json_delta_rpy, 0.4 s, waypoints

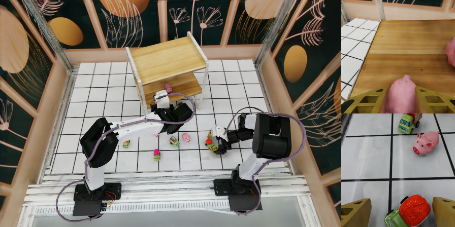R 199 -210 41, 0 82 -57, 100 -1 -1, 61. L 346 36 179, 87 35 -36, 36 -93 -3, 23. Camera -178 -9 967, 51 -2 -86, -3 -100 0

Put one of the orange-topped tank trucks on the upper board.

{"right": {"position": {"x": 5.9, "y": 2.7, "z": -23.0}, "rotation": {"roll": -0.4, "pitch": -0.7, "yaw": -2.0}, "grip": 0.67}, "left": {"position": {"x": 59.0, "y": 9.4, "z": 5.4}, "rotation": {"roll": -2.0, "pitch": -1.7, "yaw": -2.3}, "grip": 0.18}}
